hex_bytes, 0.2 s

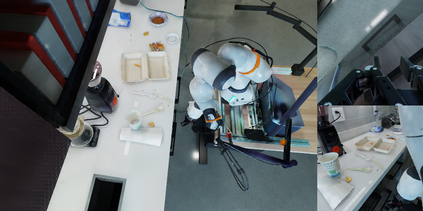R 182 1356 540, -13 99 6, -78 -7 -62, 38. Camera 1114, -1 89 45, 100 1 0

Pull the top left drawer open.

82497C63E75C787689FF3
